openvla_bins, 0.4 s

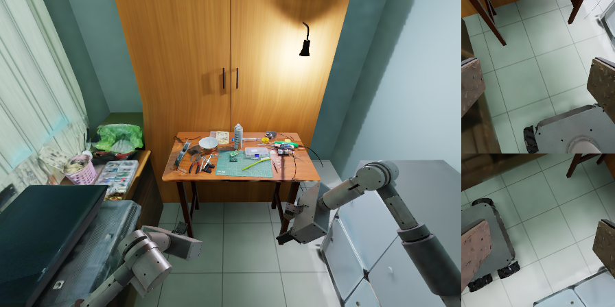R 167 225 668, -43 58 69, 41 -56 72, 78. L -138 280 695, 17 36 92, 95 19 -25, 78. Base. Camera 808, 0 -79 -61

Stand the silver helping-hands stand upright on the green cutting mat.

128 128 128 128 128 128 255 128 128 128 128 128 128 253 144 128 128
